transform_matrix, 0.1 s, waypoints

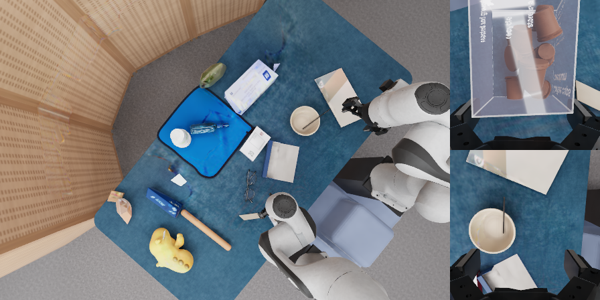R 342 -234 296, 3 -3 -100, -100 0 -3, 85. L 305 154 58, -16 5 -99, 28 96 1, 85. Camera 569 161 1167, 3 -4 -100, -76 -65 0
right matrix: 0.000 -0.999 0.032 0.342 -1.000 -0.001 -0.026 -0.234 0.026 -0.032 -0.999 0.296; gripper: 0.085
left matrix: -0.945 0.283 -0.162 0.305 0.278 0.959 0.054 0.154 0.170 0.006 -0.985 0.058; gripper: 0.085

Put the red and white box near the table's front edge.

right matrix: -0.017 -1.000 0.000 0.371 -1.000 0.017 -0.008 -0.173 0.008 0.000 -1.000 0.243
left matrix: -0.946 0.279 -0.164 0.322 0.274 0.960 0.053 0.158 0.173 0.005 -0.985 0.116
